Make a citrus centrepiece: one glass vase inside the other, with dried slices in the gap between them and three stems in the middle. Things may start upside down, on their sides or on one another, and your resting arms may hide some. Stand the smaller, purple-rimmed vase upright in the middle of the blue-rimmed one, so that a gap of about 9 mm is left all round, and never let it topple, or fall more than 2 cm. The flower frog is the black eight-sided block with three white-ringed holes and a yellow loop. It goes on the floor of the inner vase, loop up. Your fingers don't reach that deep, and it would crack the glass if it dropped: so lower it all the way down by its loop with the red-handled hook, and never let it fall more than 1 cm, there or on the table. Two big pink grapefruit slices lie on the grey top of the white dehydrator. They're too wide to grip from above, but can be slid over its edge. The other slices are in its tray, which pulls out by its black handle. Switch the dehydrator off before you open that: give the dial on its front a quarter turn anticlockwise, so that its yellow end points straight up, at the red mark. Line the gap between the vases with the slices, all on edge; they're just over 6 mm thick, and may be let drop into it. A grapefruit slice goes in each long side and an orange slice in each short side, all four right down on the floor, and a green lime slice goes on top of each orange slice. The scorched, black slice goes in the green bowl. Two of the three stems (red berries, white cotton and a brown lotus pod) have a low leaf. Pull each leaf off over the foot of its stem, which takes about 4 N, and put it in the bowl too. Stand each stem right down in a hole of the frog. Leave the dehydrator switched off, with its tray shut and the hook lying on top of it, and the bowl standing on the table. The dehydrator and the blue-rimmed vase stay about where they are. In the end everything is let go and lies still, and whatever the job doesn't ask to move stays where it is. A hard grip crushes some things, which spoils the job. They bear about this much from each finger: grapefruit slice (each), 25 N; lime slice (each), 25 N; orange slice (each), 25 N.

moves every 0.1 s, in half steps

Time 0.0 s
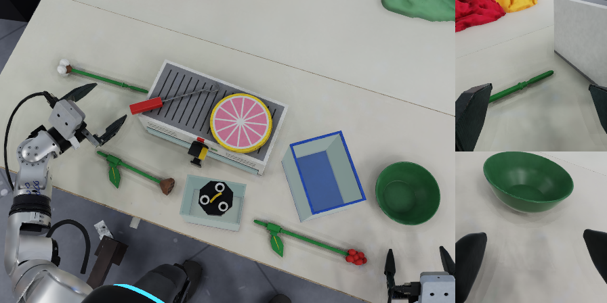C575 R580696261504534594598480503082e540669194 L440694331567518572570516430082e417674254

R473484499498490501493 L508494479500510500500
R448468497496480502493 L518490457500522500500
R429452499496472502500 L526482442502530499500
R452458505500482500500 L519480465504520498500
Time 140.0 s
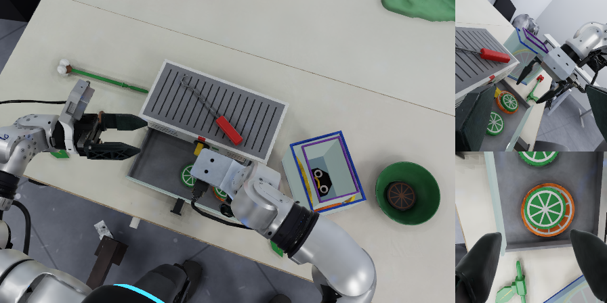C575 R498691284475596510540501592058e533640251 L464663301600502500502436424075e406655261

R494504520497500488500e467478519
R497504521497502488500
R495506518495502489500
R491504515497502493500
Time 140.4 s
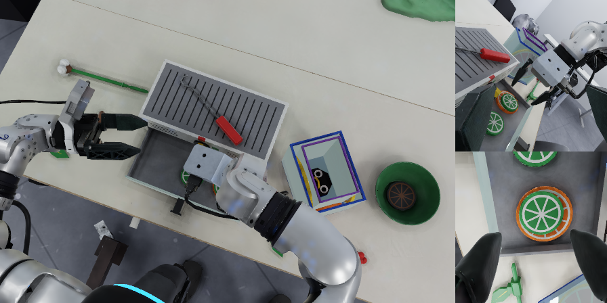C575 R497693285482598507540501592058e528638254 L464663301600502500502436424075e406655261

R496496515
R500492513
R499490512
R497490512
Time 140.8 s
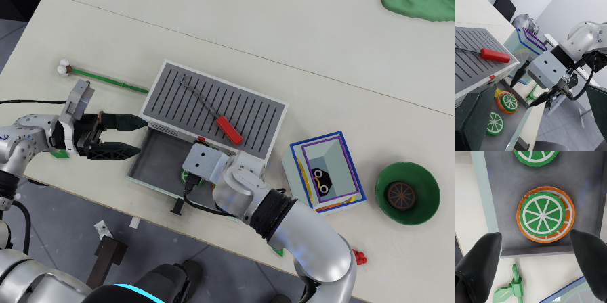C575 R497693286484599505540502592058e526638255 L464663301600502500502436424075e406655261

R497488512
R498490510
R496494506
R497496503
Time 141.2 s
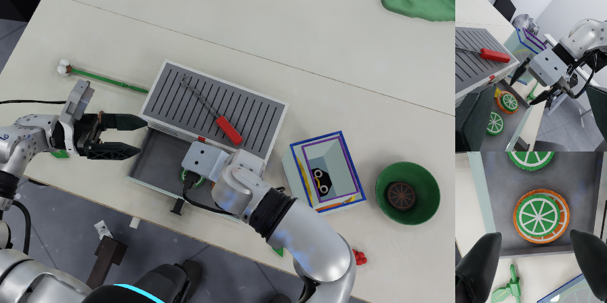C575 R497692287484598506540501591058e526637255 L464663301600502500502436424075e406655261

R499498503
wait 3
R500514504
R497528508
R498540505
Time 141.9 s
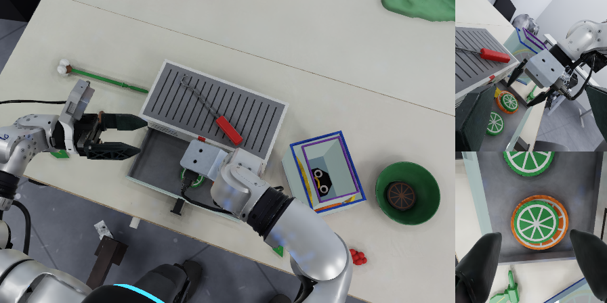C575 R496695288483598507540501592058e525638255 L464663301600502500502436424075e406655261

R501542502
R503532501
R502522499
R504514498
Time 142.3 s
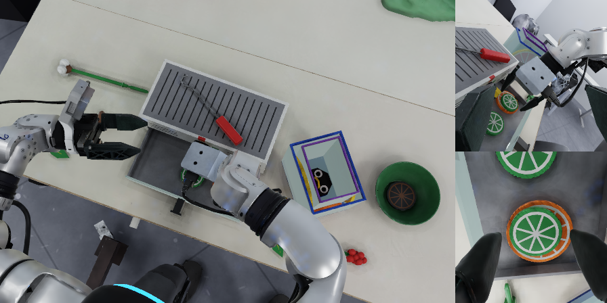C575 R496699288483598507541500591058e524641255 L464663301600502500502436424075e406655261

R503510497
R503506497498500496494
R501506497498500496494
R503506497499500498489
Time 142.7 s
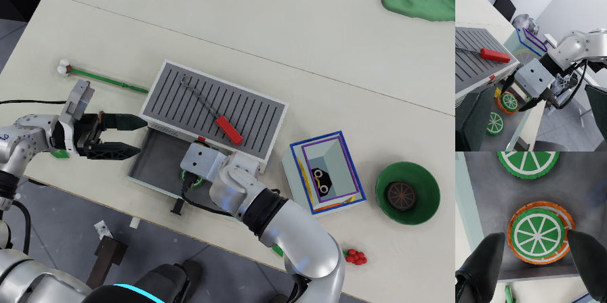C575 R496700288484598507540500591051e524642255 L464663301600502500502436424075e406655261

R504502498499502498489
R504502498499502498489
R501500497500500500489
R499500498500500500494
